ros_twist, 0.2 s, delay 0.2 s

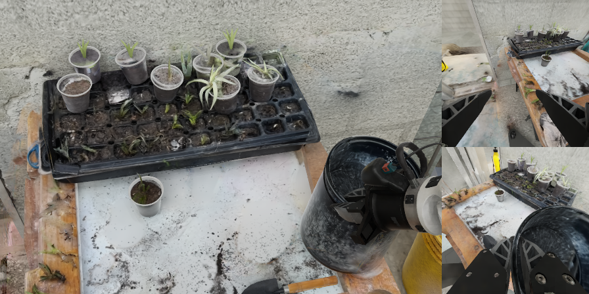R 422 -298 206, 54 47 -70, 67 -74 2, 9. L 353 302 201, 77 -23 -59, -28 -96 0, 82. Camera -6 -8 951, 61 -13 -78, -18 -98 2

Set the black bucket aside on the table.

right_twist: {linear: {x: 0.002, y: -0.001, z: -0.001}, angular: {x: 0.02, y: -0.02, z: 0.02}}
right_gripper: {position: 0.040}
left_twist: {linear: {x: 0.000, y: 0.000, z: 0.000}, angular: {x: 0.00, y: 0.00, z: 0.00}}
left_gripper: {position: 0.082}
